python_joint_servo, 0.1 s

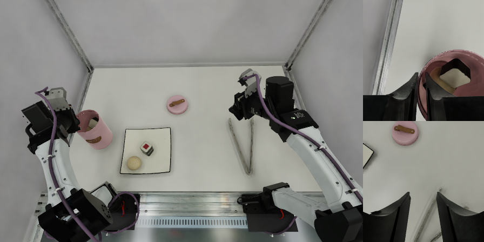R joints 14 64 59 -27 -22 -12, 306 -167 240, 68 54 -49, 62 -78 0, 36. L joints 36 61 52 -31 19 16, 272 445 195, 78 16 -61, 19 -98 -1, 9. Camera -104 12 846, 50 3 -87, 1 -100 -3
right.servo_j([0.251, 1.115, 1.028, -0.473, -0.376, -0.216])
right.gripper.move(0.036)
left.servo_j([0.630, 1.061, 0.909, -0.536, 0.327, 0.285])
left.gripper.move(0.009)

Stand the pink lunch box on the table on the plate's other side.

left.servo_j([0.721, 1.100, 0.879, -0.498, 0.492, 0.405])
left.gripper.move(0.000)
